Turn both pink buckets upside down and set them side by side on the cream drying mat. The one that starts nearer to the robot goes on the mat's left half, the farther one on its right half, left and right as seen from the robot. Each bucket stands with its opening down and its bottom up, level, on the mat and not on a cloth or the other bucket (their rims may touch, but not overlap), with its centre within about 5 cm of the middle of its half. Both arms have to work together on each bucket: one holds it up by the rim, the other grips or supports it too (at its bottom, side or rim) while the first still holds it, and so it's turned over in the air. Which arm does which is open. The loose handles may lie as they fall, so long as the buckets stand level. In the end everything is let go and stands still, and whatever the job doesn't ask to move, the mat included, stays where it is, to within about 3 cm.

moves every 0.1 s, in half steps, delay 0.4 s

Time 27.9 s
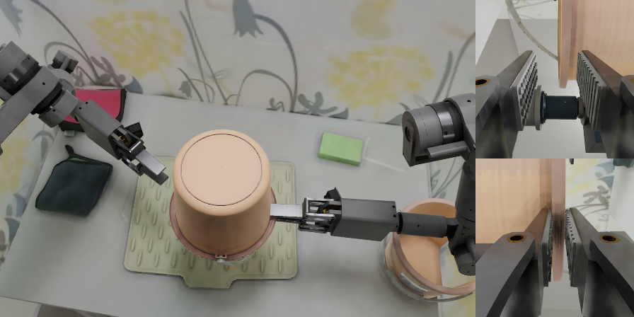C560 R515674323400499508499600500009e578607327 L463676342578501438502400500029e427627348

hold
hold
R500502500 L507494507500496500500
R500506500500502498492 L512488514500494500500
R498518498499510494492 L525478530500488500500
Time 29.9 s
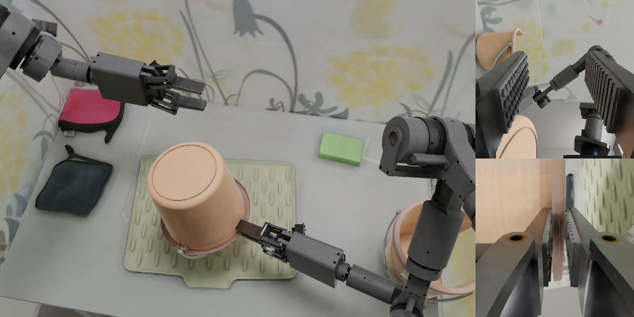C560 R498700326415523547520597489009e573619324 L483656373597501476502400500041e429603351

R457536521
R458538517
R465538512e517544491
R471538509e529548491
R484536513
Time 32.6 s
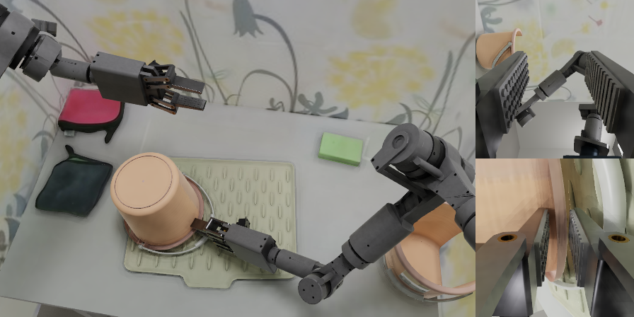C560 R476727336422544544539590479014e573629322 L483656374597501477502400500041e429603351

R526472486500500498509
R533464479500500502507
R541452477503500508517
R543440475506500513514
R536452482506500511516
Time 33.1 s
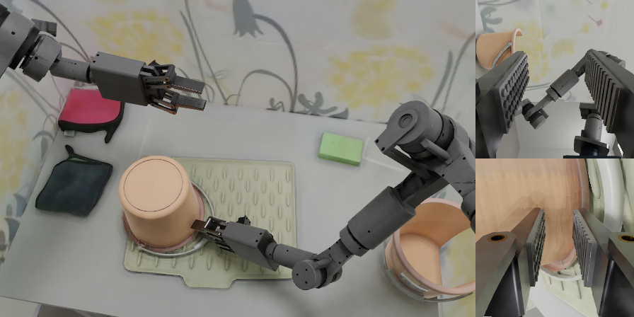C560 R478723333425551542545586475022e574620324 L483656374597501477502400500041e429603351

R526470486503500508509
R513486494503502504506
R504498497e492498501
Re490496502
hold
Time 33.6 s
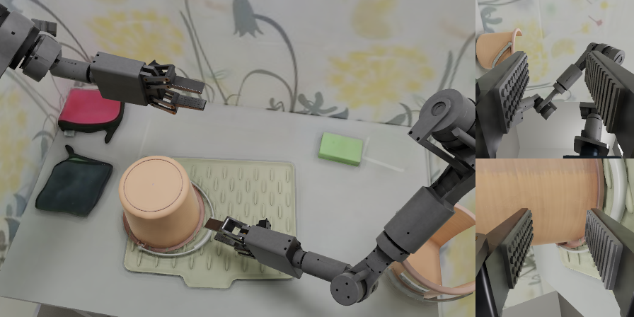C560 R487711329421542544537591480041e582618325 L483656374597501477502400500041e429603351

hold
hold
R501498496500496502500
R501494494501492506500
R502488488503486508500
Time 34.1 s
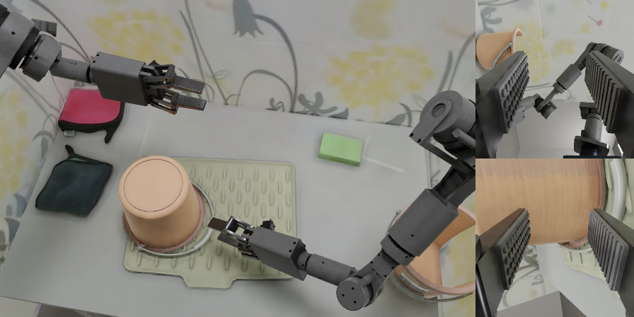C560 R488711328421542545537591480042e584618325 L483656374597501477502400500041e429603351

R505484481506480509500
R508476470506470513500 L508502501496496499500
R512468462504464515500 L516504501489492496500
R522462458500462512500e535464503 L531508501478484491500
R527458453493460509500e523452504 L543512501470478491500
R531454453483464507500 L559518501456474489500
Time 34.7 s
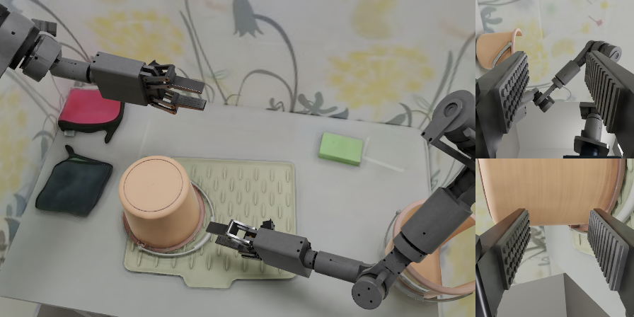C560 R487705322410532530530595489042e589616325 L483656374598501478501400501041e430603350

R536452456472470504500 L569520503445468486500
R540450457462474500500 L579524498435466486500
R542450459453478495500 L584528493429468487500
R540448461446484490500 L585532489425472489500
R540446461439486487500 L585532485422476492500
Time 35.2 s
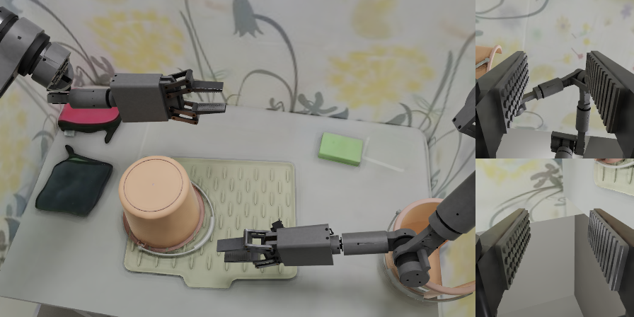C560 R494694309403524494525596485042e596606326 L496660376599488502488406533041e434604348

R541442463435488484500 L584532479422482494500
R539444466434490480500 L581532475420486496500
R536442470432494478500 L580530465421490498500
R532442473430496477500e487464494 L580526455420492496500
R527442478429498475500e489466494 L577526439420496496500
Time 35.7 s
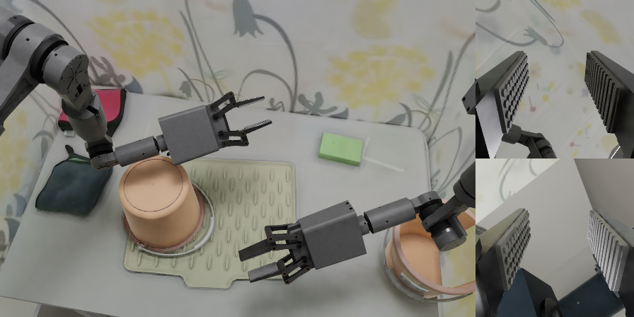C560 R505679298408521467537572441042e593591326 L518669374593495536467451580041e440600344

R522440484429502473500 L576526427420500496500
R516444487429504471500 L573526414418502495500
R511448490429506473500 L572526404418504495500
R506452497429508473500 L567528396420506492500
R502456502429510471500 L560528395422506490500
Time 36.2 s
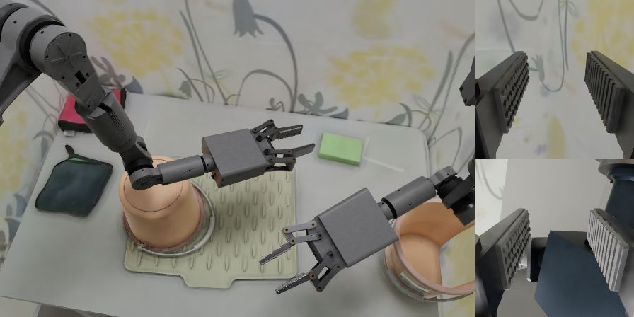C560 R513663291413513453549509413042e587581324 L538680360591524534461521590041e442593342

R499462504429514473500e499486496 L553534386425508486500
R495466509429518473500e508488497 L552536380428508481500e500606500
R494468515429520475500 L543540386435508476500e506628487
R494472515427520475500 L537536391443506471500
R495478517434520478500 L525532415451504473500
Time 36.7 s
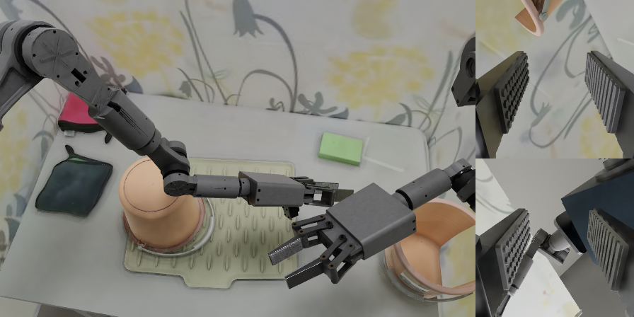C560 R515651290411504454535440428042e582576323 L555687333595531507470580552041e439602343

R495482517440520481500 L515530431462504476500
R496486515451516485500e512490496 L507520456477504481500
R498490511462514490500e514490498 L503516469484504488500
R498490511475510494500 L502506488493500495500e488536490
R499494506483506497500 L499504496e484522499
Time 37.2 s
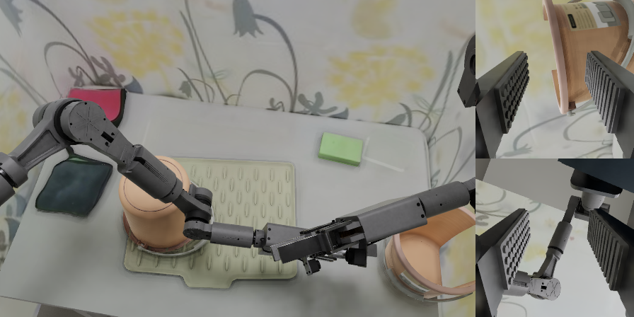C560 R513644295404499471507403478042e582573322 L564694309599506492494600507041e439630338

R501498504491504497500
hold
hold
hold
hold
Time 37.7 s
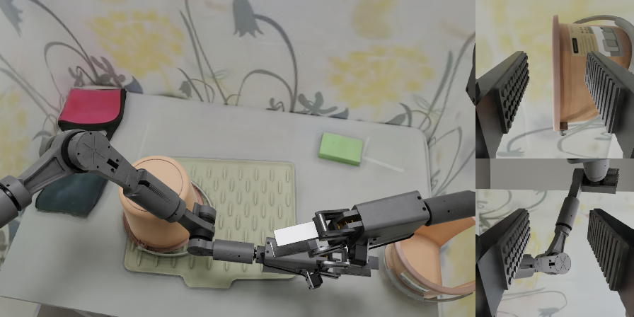C560 R513642297402500478501400499042e583571322 L564697304599501490499600500041e439641334

L505500505500498500500
L510500511500496500500
L522500521500490498495
L529500530500486498495
L533500531500486500491
L538498533500486500495e505524481
L536498525500488500495e505524479
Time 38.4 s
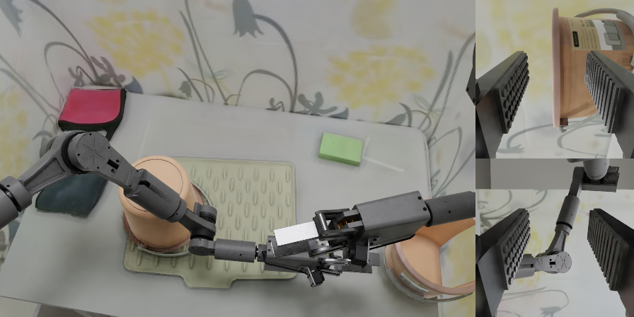C560 R513642297402500479500400500042e583571321 L567696307600500494500600501041e439642333

L531500517498492500500
L528500508
L523500503
L514500500
L508500501
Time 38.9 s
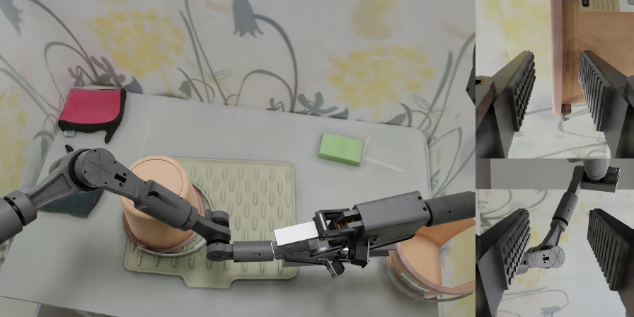C560 R513642297402500479500400500042e583571321 L576697315600501505499600501030e441647329

L504500501
Le494508499
Le492508499
hold
hold
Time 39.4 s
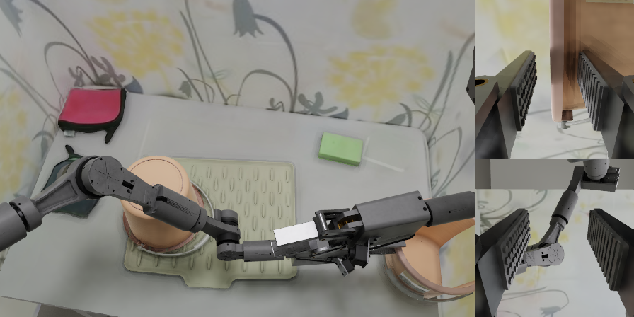C560 R513642297402500479500400500042e583571321 L579697316600501506499600500030e444647326

hold
hold
L500498500500500500470
L500500500500500500470
L500500500500500500481
L500500498500500500492
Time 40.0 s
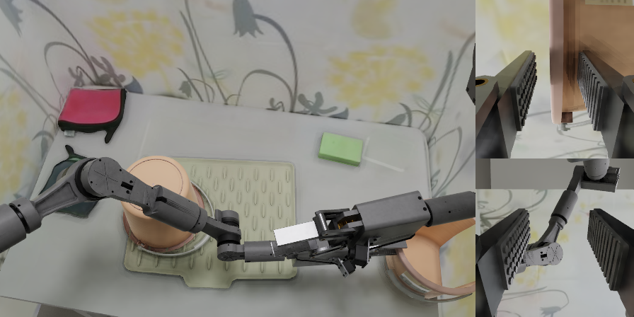C560 R513642297402500479500400500042e583571321 L579697315600501505499600500030e443648326

L500500500500500500492
L500500500500500500492
R500498500 L500496500
R500496500 L498492500
R500490500 L488488500
R500486500 L480482499
R500482500 L468474501
